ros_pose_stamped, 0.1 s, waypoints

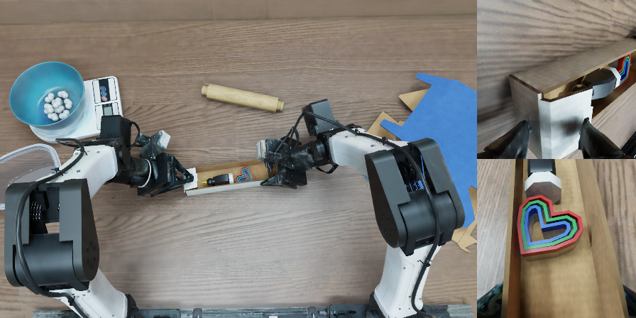R 329 -34 18, -6 75 -66, 100 6 -2, 56. L 304 149 41, 6 -69 -72, 9 -71 69, 31. Camera 26 22 900, 36 0 -93, -2 -100 -1
right_pose: {position: {x: 0.3292, y: -0.0344, z: 0.0178}, orientation: {x: -0.629, y: -0.660, z: -0.276, w: 0.305}}
right_gripper: {position: 0.0564}
left_pose: {position: {x: 0.3045, y: 0.1492, z: 0.0406}, orientation: {x: 0.926, y: 0.053, z: 0.012, w: 0.375}}
left_gripper: {position: 0.0308}

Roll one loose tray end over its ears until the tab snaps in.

right_pose: {position: {x: 0.3296, y: -0.0337, z: 0.0180}, orientation: {x: -0.632, y: -0.657, z: -0.274, w: 0.306}}
right_gripper: {position: 0.0542}
left_pose: {position: {x: 0.3049, y: 0.1465, z: 0.0364}, orientation: {x: 0.935, y: 0.055, z: 0.008, w: 0.350}}
left_gripper: {position: 0.0281}
